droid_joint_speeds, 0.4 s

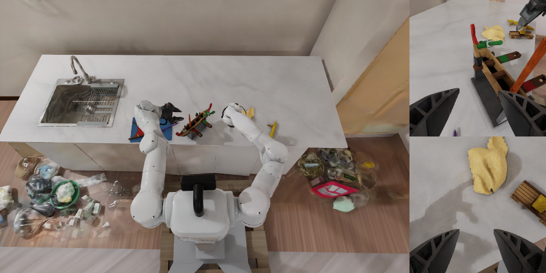R joints -12 -56 9 -71 144 20 -75, 583 -203 115, 32 -14 -94, -48 -88 -3, 43. L joints -2 -91 144 -31 162 -19 -81, 630 126 161, 27 -75 -60, -94 -33 0, 49. Camera -182 -29 1351, 48 1 -88, -2 -100 -2

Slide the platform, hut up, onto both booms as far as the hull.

[-0.09, 0.00, -0.01, 0.10, -0.05, -0.56, -0.21, 0.41, 0.00, 0.00, 0.00, 0.00, 0.00, 0.00, 0.00, 0.34]
